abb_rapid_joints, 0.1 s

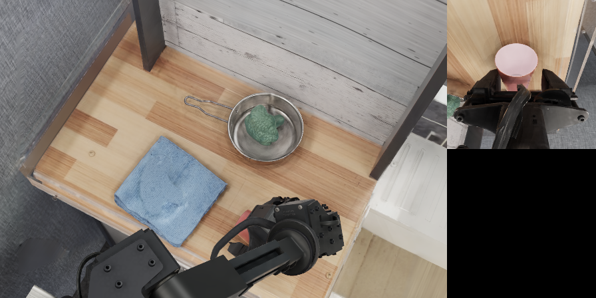R joints -23 17 35 34 54 -131, 254 -34 29, 5 46 -89, -99 11 1, 51. Camera 71 -97 766, 33 19 -93, 49 -87 0
MoveAbsJ [-22.5,17.0,35.3,34.4,53.6,-131.3], vmax, fine, tool0;
g_MoveTo 50.8;

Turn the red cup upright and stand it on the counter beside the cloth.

MoveAbsJ [-30.0,22.8,32.3,43.0,62.3,-142.0], vmax, fine, tool0;
g_MoveTo 51.7;
